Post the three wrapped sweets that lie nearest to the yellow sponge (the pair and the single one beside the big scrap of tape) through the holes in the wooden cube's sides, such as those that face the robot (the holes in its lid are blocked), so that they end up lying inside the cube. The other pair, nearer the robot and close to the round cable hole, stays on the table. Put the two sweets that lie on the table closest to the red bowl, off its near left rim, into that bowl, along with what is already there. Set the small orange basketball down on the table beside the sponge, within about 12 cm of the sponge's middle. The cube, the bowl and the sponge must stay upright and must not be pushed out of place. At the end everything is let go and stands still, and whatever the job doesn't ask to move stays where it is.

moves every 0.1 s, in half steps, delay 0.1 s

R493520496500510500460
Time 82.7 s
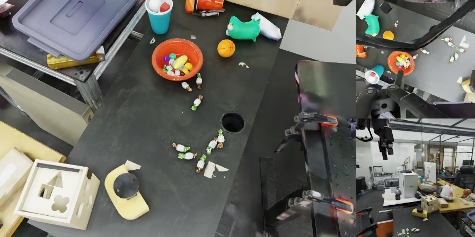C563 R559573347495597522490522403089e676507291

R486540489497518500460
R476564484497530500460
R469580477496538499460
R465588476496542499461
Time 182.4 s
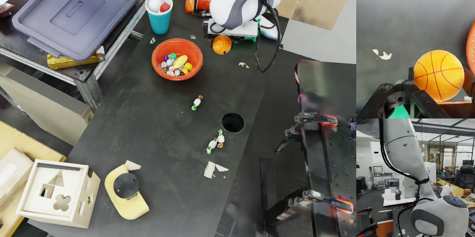C563 R538692413500600498401500511063e579537356

R457506425503506500490
R455506426504506501490
R454504428504506501490
R452504429504508501490
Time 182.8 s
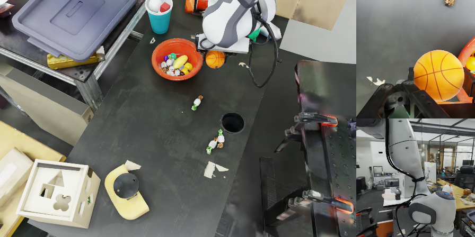C563 R531693400501600497401501513063e574536350

R452504429504508501490
R452504429504508501490
R452504429504506501490
R452504429504506501490
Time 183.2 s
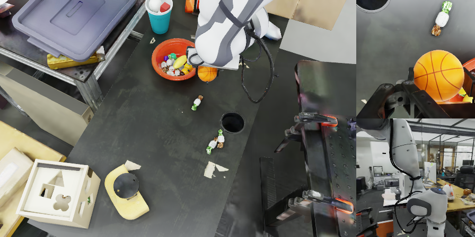C563 R524694387501600497401501516063e569535344

R450504429504506501490
R450504429504508501490
R450504429503508503490
R450506429504508504490
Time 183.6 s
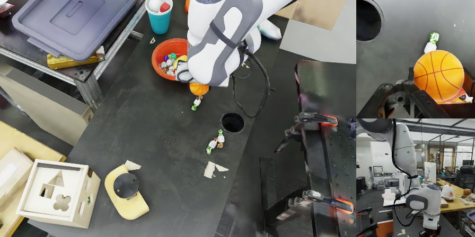C563 R518695375501600498402502518063e565535337

R448508430504506504490
R448510427503506503490
R447510429504506501490
R445512427504508501490
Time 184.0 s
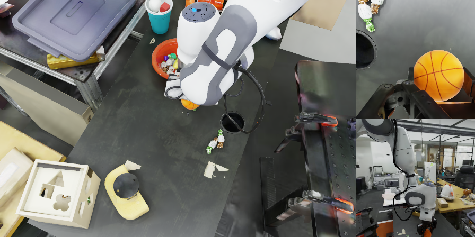C563 R511695363501600498402501520063e562535330

R444516429504508501490
R444518429503506503490
R443520430503506503490
R440524433503506503490
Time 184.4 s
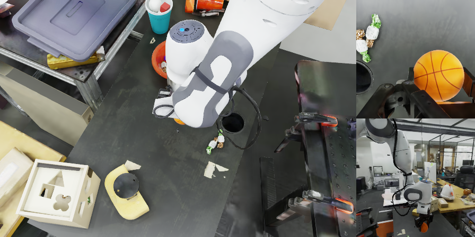C563 R505695350501600498403501522063e559535321

R437526433503508503490
R434528433501508501490
R434530430503508500490
R434530430503506500490
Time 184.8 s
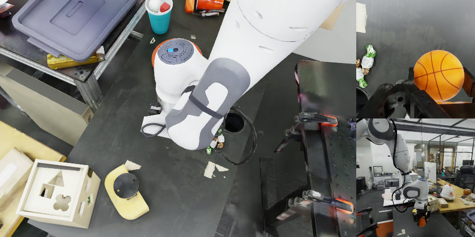C563 R499695338500600499403500525063e556536314

R434530427503506500490
R434530427500506500490
R434530427500506500490
R435536432500506500490
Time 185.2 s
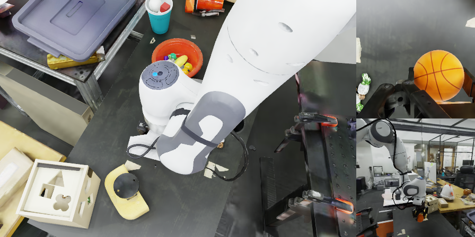C563 R492697325500600499404500527063e554539306

R441538440501506499490
R451538459503506500490
R459546470
R465550479
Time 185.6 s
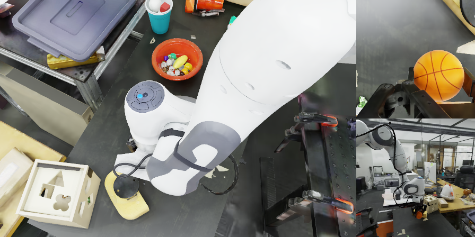C563 R486698316500600499404500529063e553542300

R468550484500504500490
R470546487
R473544493
R477544494
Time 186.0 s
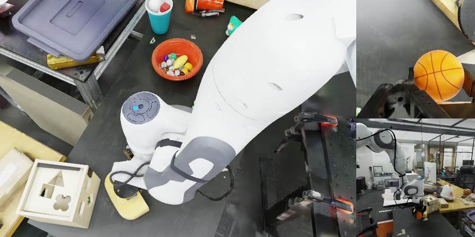C563 R484702313500600500404500529063e551546298

R479544496
R480544494500504500490
R480544494
R480540494
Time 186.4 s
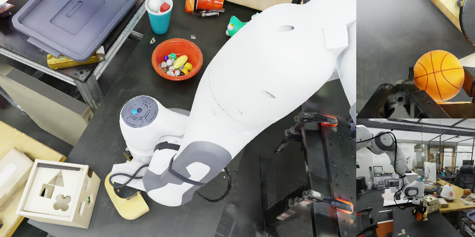C563 R483705313500600500405500530063e551549298

R482534496
R482528496
R482524496
R483522497
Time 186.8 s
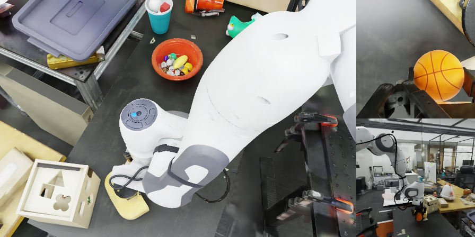C563 R483707313501600500405501530063e550551297

R483522497
R486520497
R492516497
R494510497
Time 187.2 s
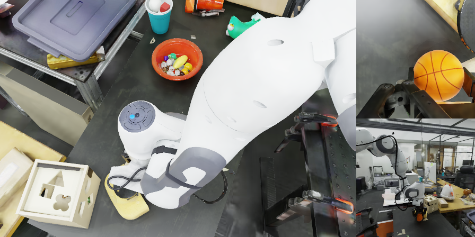C563 R482709313500600500405500531063e549553297

R497502497
hold
hold
hold
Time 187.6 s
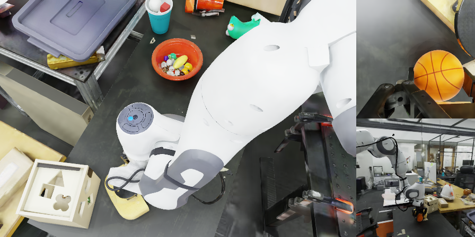C563 R481710312500600500405500531063e549554297

R503498500
R503498500
R503498500
R503498500
R503498500
R503498500
R503498500500500500518
R503498500500500500518
R503498500500500500518
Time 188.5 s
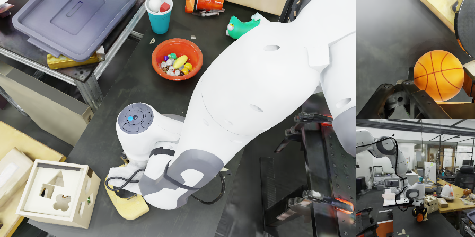C563 R481710312500600500405500531066e549555297

R503498500500500500512
R503498500
R503498500
hold
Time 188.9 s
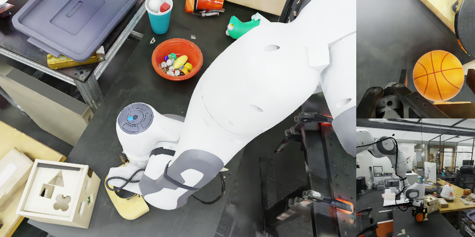C563 R481710312500600500405500531081e549554297

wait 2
R500496500
R500496500
R500496500
R500476500
R500456500
R500422500
R503392500
R507372501
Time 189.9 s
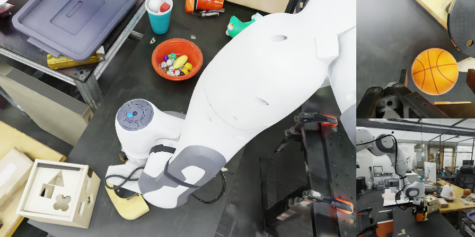C563 R480705312499600500405499532081e550550297

R511360503
R516376504
R518396504
R520436506
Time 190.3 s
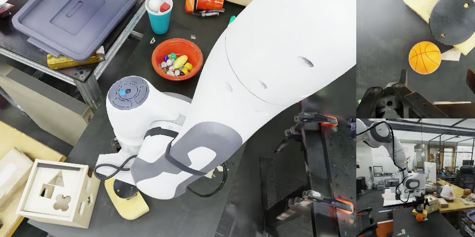C563 R479687312498600498405499532081e555537297

R518468507504498496500
R516490507504498496500
R511500509504498496500
R506502509506498497500
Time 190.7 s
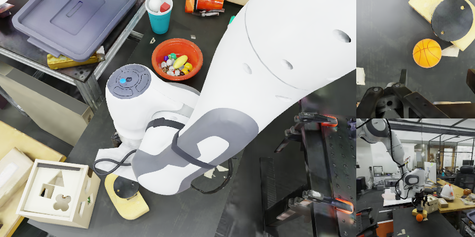C563 R481681311499600497405500532081e558531297

R500500508506498497500
R499498507
R499500504
hold
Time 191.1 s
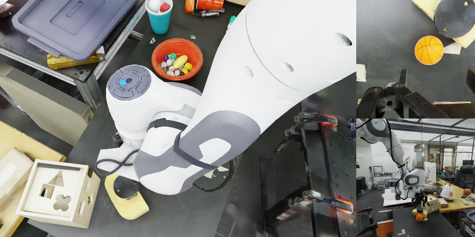C563 R481681312500600499405500532081e559531296

R496500501
R496502501
R496502501
R494502500
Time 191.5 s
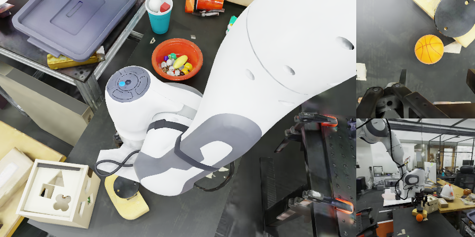C563 R481680312500600500405500532081e559531295

R494502500
R496502499
R497502500
hold
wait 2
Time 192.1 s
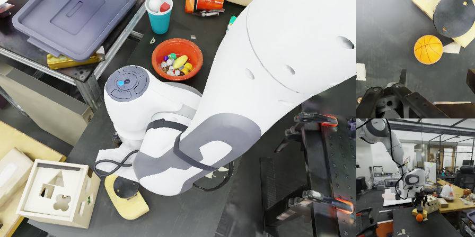C563 R481680312500600500405500532081e559531295

hold
hold
hold
hold
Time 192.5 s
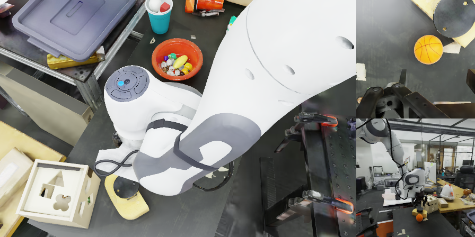C563 R481680312500600500405500532081e559531295

hold
hold
hold
hold
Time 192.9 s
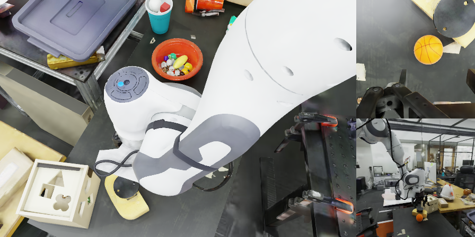C563 R481681312500600500405500531081e558531295

done
